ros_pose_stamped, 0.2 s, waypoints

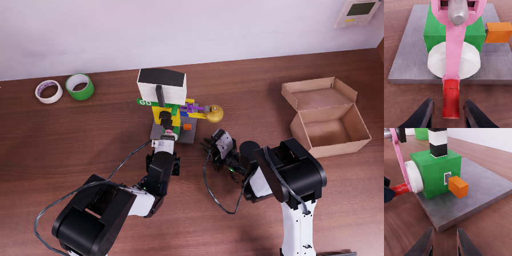R 397 -61 50, 69 69 -23, 71 -71 -1, 21. L 394 62 38, 85 -16 -50, -20 -98 -2, 26. Camera -1 1 919, 47 -3 -88, -9 -100 -2
right_pose: {position: {x: 0.3970, y: -0.0614, z: 0.0500}, orientation: {x: -0.726, y: -0.299, z: -0.571, w: 0.239}}
right_gripper: {position: 0.0209}
left_pose: {position: {x: 0.3940, y: 0.0621, z: 0.0383}, orientation: {x: 0.861, y: -0.092, z: 0.498, w: 0.040}}
left_gripper: {position: 0.0261}

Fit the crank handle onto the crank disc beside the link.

right_pose: {position: {x: 0.3971, y: -0.0613, z: 0.0499}, orientation: {x: -0.726, y: -0.300, z: -0.571, w: 0.239}}
right_gripper: {position: 0.0207}
left_pose: {position: {x: 0.3723, y: 0.0644, z: 0.0494}, orientation: {x: 0.861, y: -0.092, z: 0.498, w: 0.043}}
left_gripper: {position: 0.0268}
